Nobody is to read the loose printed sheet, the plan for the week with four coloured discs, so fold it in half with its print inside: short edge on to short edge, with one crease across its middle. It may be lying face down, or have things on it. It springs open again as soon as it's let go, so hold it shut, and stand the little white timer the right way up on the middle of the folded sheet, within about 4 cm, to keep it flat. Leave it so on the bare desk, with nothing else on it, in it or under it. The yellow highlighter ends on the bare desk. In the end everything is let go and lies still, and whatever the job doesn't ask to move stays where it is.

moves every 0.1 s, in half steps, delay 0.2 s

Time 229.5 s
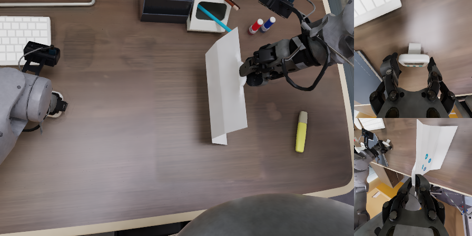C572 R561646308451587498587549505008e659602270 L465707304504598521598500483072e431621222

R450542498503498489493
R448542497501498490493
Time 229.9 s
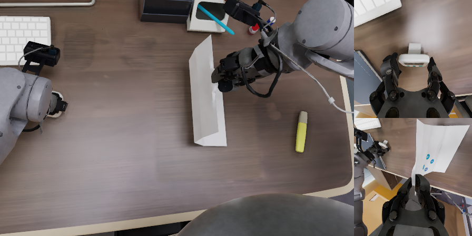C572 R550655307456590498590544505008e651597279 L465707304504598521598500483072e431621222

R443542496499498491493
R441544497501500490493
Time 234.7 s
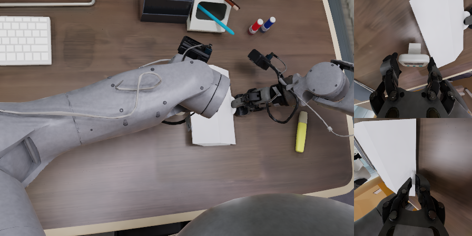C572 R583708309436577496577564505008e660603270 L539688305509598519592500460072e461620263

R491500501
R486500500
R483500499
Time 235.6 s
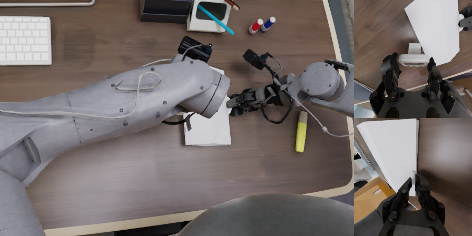C572 R580708309436577496577564506008e658604271 L539688305509598519592500460072e461620263

R496498500
hold
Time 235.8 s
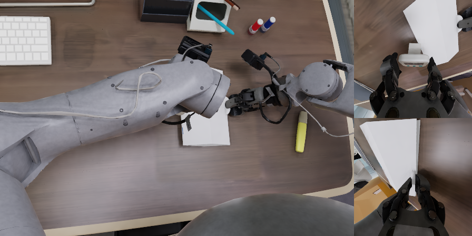C572 R579708309436577496577564506008e658604271 L539688305509598519592500460072e461620263

hold
hold
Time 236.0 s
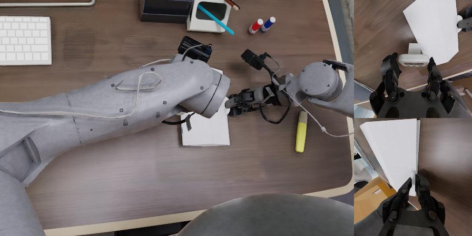C572 R579708309436577496577564506008e658604271 L539688305509598519592500460072e461620263

hold
hold
hold
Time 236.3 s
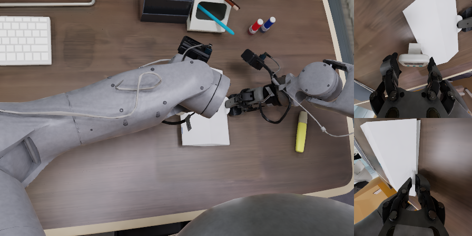C572 R579708309436577496577564505008e658604271 L539688305509598519592500460072e461620263

hold
hold
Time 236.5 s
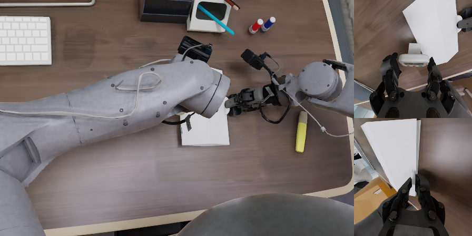C572 R578708309436577496577564505008e658604271 L539688305509598519592500460072e461620263

hold
hold
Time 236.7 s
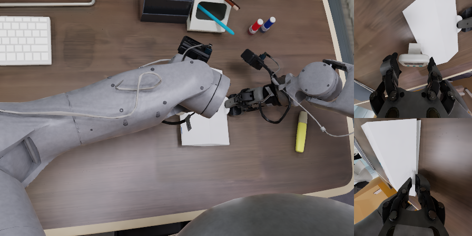C572 R578708309436577496577564505008e658604271 L539688305509598519592500460072e461620263

hold
L529506501
L559512503
L550508502
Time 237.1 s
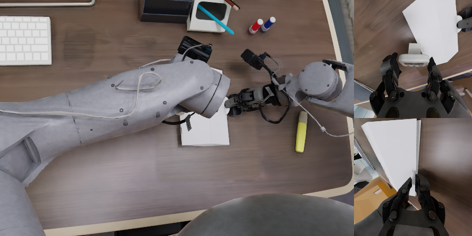C572 R578708309436577496577564505008e658604271 L540688305508598519592500460072e462620263

L547514504
L555522506
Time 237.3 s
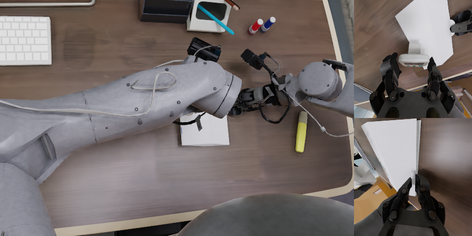C572 R578708309436577496577564505008e658604271 L546689305509598519592500460072e467621265

L566524499
L544536499
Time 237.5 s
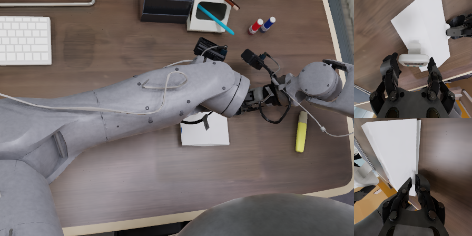C572 R578708309436577496577564505008e658604271 L551690307508598520592500460072e471622266

L523542500
L512542497
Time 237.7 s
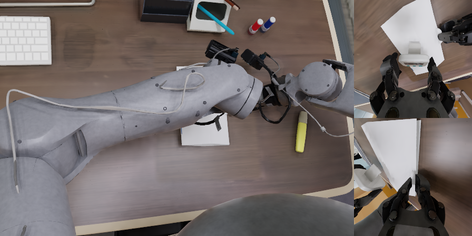C572 R578708309436577496577564505008e658604271 L557693307509598520592500460072e477623266

L511532495
L507526496
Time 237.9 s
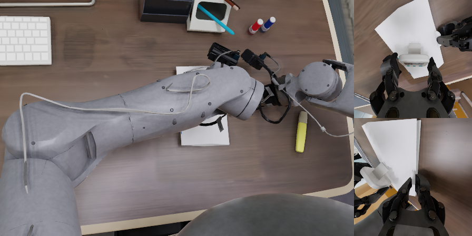C572 R578708309436577496577564505008e658604271 L559697307509598520592500460072e480624266

L502524496
L501520497
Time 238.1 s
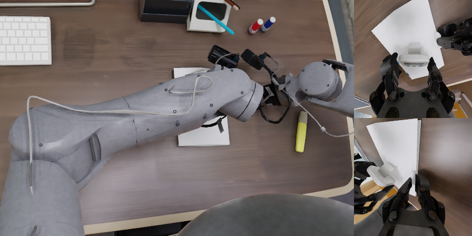C572 R578708309436577496577564505008e658604271 L560699307509598520592500460072e482626265

L501516494
L502514496
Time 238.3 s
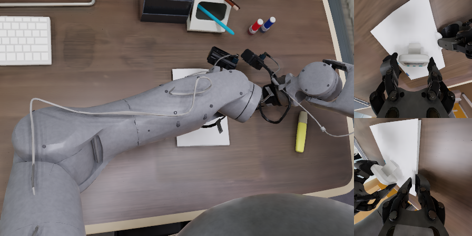C572 R578708309436577496577564505008e658604271 L560701307508598520592500461072e482626264

L502514496
L501514497
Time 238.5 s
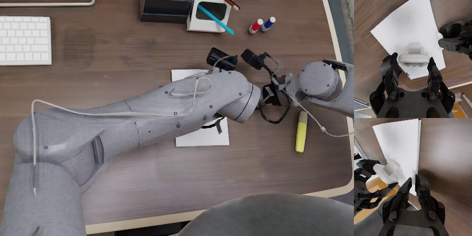C572 R578708309436577496577564505008e658604271 L560703307508598520592500461072e483627264

L501514497
L501510497
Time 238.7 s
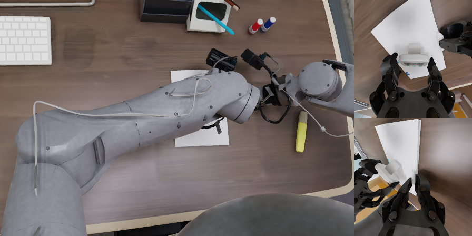C572 R578708309436577496577564505008e658604271 L560704307508598520592500461072e483627263

L502506496
L502504496
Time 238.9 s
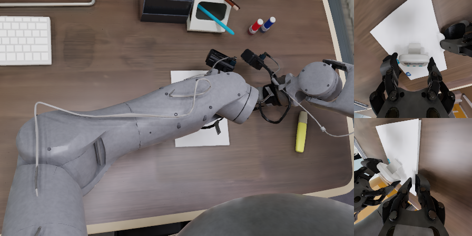C572 R578708309436577496577564505008e658604271 L560705307508598520592500461072e483628263

L500502496500502500518
L500502496500502500518
